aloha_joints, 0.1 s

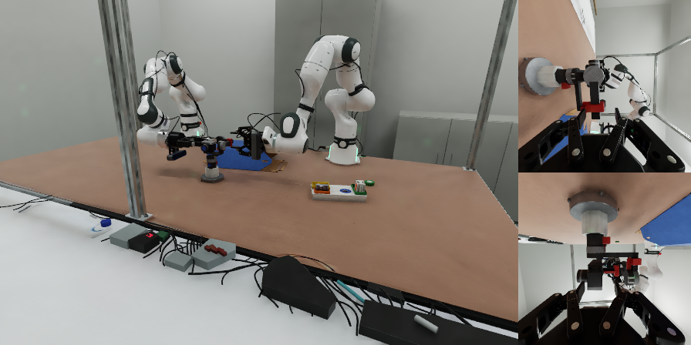R joints 7 48 20 -98 94 110 34, 550 -17 172, -11 99 -2, -99 -11 -1, 65. L joints -7 29 -15 -127 -108 107 70, 473 93 181, 7 -100 -1, -1 -1 100, 65. Camera 1665 804 487, -85 -41 -32, -43 90 0
[-0.131, 0.509, -0.265, -2.224, -1.892, 1.870, 1.223, 0.73, 0.122, 0.833, 0.347, -1.702, 1.636, 1.929, 0.588, 0.73]

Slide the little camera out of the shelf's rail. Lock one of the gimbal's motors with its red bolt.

[-0.139, 0.556, -0.270, -2.183, -1.925, 1.883, 1.237, 0.73, 0.121, 0.869, 0.354, -1.664, 1.655, 1.922, 0.583, 0.73]
